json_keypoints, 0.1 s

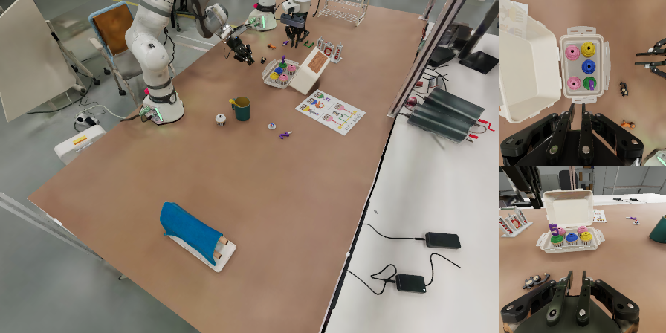R 174 -1 50, 80 -7 -60, -8 -100 0, 25. L 384 116 148, -5 0 -100, -100 3 5, 19. Camera 861 -1148 858, -32 50 -81, 86 50 -3
{"right": {"points": [77.7, 7.2, 121.6, 175.5, 21.4, 49.8, 171.8, -23.5, 50.0]}, "left": {"points": [390.1, 116.4, 267.5, 364.3, 116.8, 148.7, 402.9, 115.7, 146.6]}}

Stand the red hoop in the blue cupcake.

{"right": {"points": [77.6, 7.3, 121.4, 175.4, 21.4, 49.8, 171.7, -23.4, 50.0]}, "left": {"points": [406.1, 154.1, 271.9, 381.0, 155.4, 153.0, 419.6, 153.7, 151.1]}}
